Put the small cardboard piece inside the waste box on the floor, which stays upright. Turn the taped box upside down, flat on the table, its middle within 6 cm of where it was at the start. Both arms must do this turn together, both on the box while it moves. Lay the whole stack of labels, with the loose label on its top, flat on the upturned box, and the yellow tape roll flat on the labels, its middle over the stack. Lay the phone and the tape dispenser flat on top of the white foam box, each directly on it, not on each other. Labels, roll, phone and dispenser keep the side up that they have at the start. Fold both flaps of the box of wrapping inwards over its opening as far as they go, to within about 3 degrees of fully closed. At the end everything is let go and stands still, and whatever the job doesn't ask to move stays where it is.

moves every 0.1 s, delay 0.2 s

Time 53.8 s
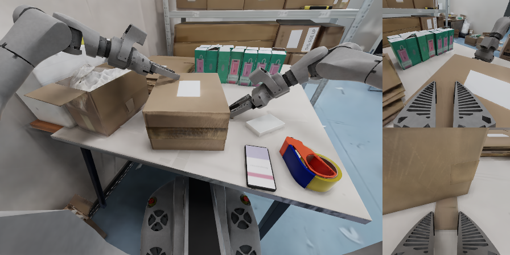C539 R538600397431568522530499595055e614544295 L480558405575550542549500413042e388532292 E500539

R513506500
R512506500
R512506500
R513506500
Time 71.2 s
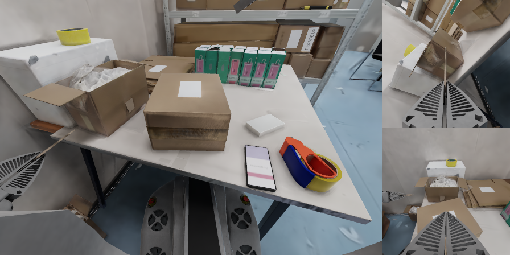C539 R525505372421555527533502594000e619504294 L397576316492523597553583485003e447537163 E500539

L461546499496492496497e487525508
L452561499494490494497e482533512
L447576499493488493497e479538517
L445588500492487493497e477542522
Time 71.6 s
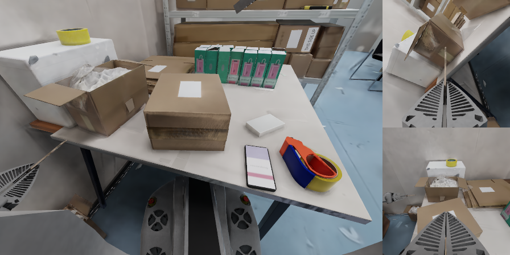C539 R525505372421555527533502594000e619504294 L385589315484527595559580487003e443544165 E500539

L445597502490487493497e474545528
L448603503488487492497e472546534
L452606504487487493497e471544540
L456607503485488494497e470542545
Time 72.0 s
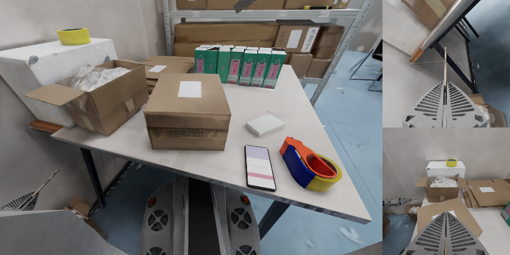C539 R525505372421555527533502594000e619504294 L363626313471542586570571489003e434560174 E500539

L458602502484489496497e470538549
L459594500484490497497e471533552
L460583498483490499497e472527553
L460570495483490500497e474522553
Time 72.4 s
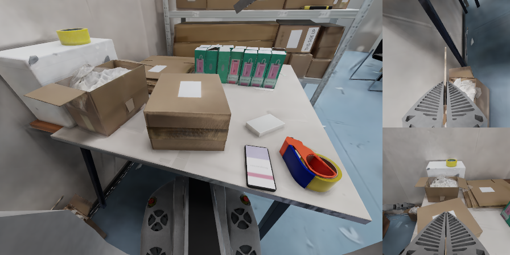C539 R525505372421555527533502594000e619504294 L348665312463560571577563487003e424574188 E500539

L459555492484491502497e476516551
L459543489485492503497e478511548
L461530488486492504497e481506544
L465520488488493504497e484503538
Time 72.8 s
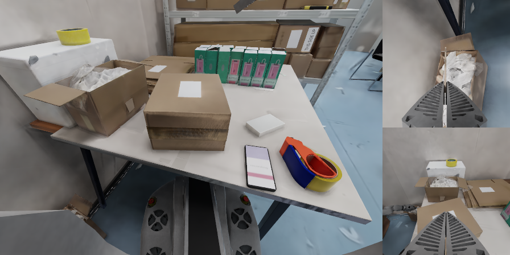C539 R525505372421555527533502594000e619504294 L333695308455575549580558484003e414583208 E500539

L470511489490495503497e487501530
L476506491493496503497e491500522
L486502495496498502497e494499514
L494500499e497500506
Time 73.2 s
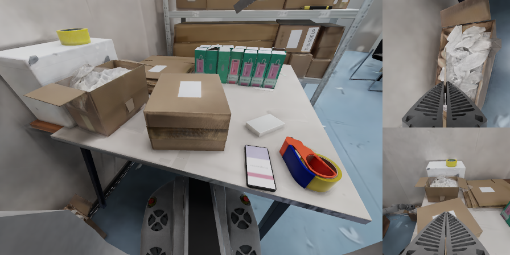C539 R525505372421555527533502594000e618504294 L319706301448580530579558481003e407584223 E500539

L497499500
hold
hold
hold
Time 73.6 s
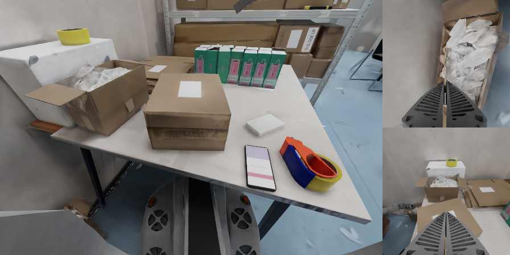C539 R525505372421555527533502594000e619504294 L316706300447580527579559481003e405584226 E500539

hold
L500503500e500501504
L500512500e499501511
L500521502e497502519
L501524502e497501524
L502521503e497501523
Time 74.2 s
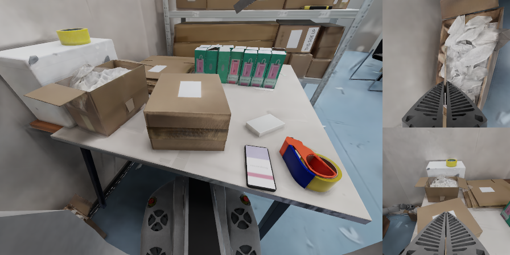C539 R525505372421555527533502594000e619504294 L316709299446580527578559480003e405585229 E500539

L502513503e498500516
L502505504e499500508
L501501503
L500500502
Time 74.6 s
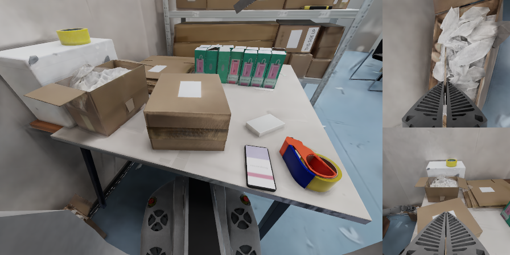C539 R525505372421555527533502594000e618504294 L316716299446580527578559480003e404585235 E500539

hold
L501500502
L501500502
hold
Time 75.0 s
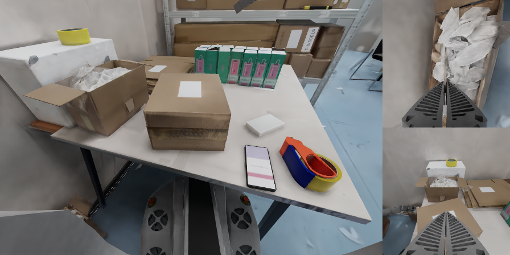C539 R525505372421555527533502594000e618504294 L316717299446580527578559480003e404585236 E500539

hold
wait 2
L500500500500500500537
L500500500500500500537
L500500500500500500528
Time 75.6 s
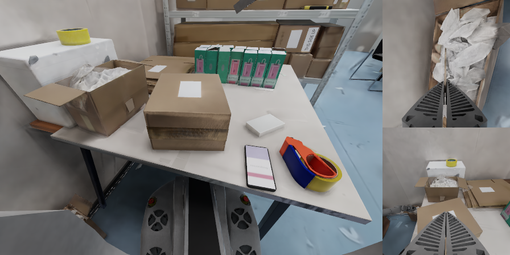C539 R525505372421555527533502594000e619504294 L316717299446580527578559480003e404585236 E500539

L500500500500500500506
hold
hold
hold
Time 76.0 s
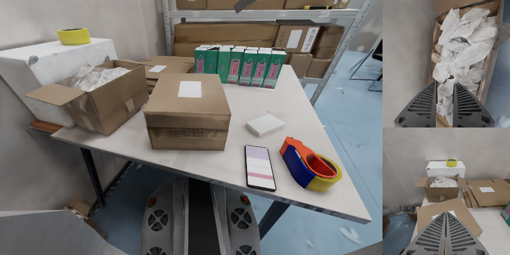C539 R525505372421555527533502594000e618504294 L316717299446580527578559480038e404585235 E500539

L502489499
L503478499
L504461493
L505450490
L509445491500501500500
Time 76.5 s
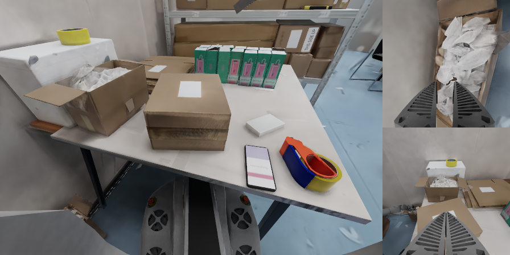C539 R525505372421555527533502594000e618504294 L317712301447580528578559480038e405585231 E500539

L512447493500502500500
L519451497502505501461
L523453502503507501461
L531457505504510500480
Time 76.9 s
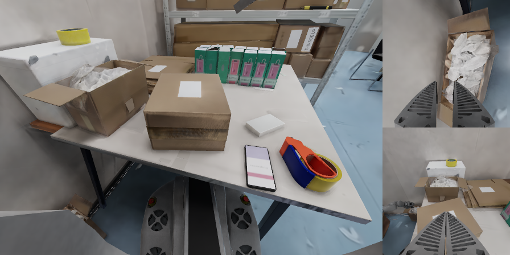C539 R525505372421555527533502594000e619504294 L322689302448580531578559480029e408581213 E500539

L534458509506511500500
L539461511507512499500
L540462512507512499500
L539462512507513500500
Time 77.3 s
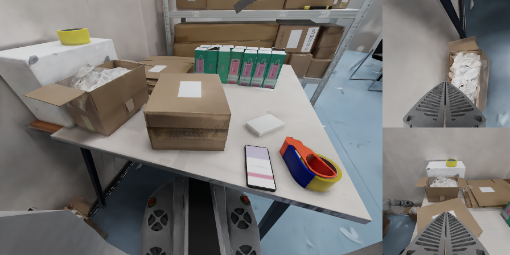C539 R525505372421555527533502594000e619504294 L332673306452577542575561475000e410576200 E500539

L539462512507513500500
L538461513507512500500
L538460514507512500500
L538460514507513500500
